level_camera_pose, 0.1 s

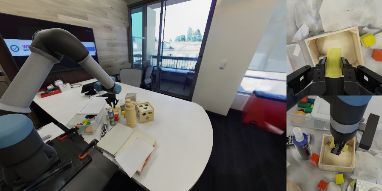R -316 538 860, -6 100 -4, 99 5 -15, 27. Camera 646, 0 43 90, 100 0 0
R421635465494600496599505485027

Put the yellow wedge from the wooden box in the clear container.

R422617465494600496599505485000
